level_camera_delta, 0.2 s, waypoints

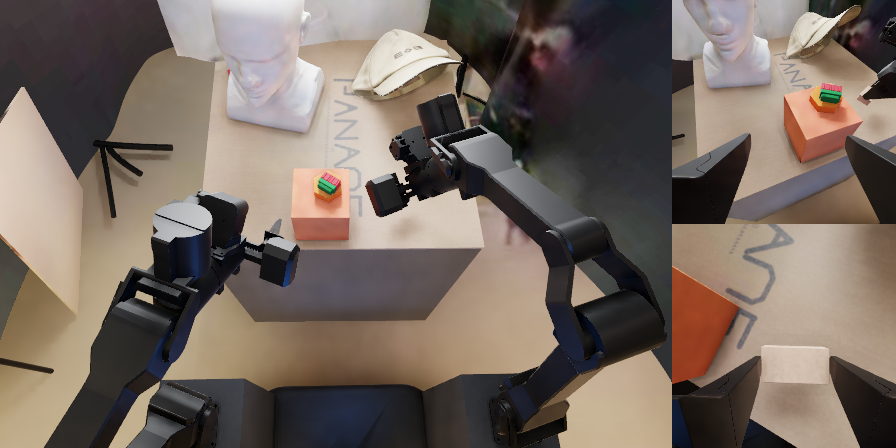R 115 714 391, -31 90 31, 88 15 44, 48. L -122 588 277, 31 53 79, 93 0 -37, 68. Camera 785, -1 91 41, 100 1 0

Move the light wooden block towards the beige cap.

R507485518499516511496 L500500500500500500501
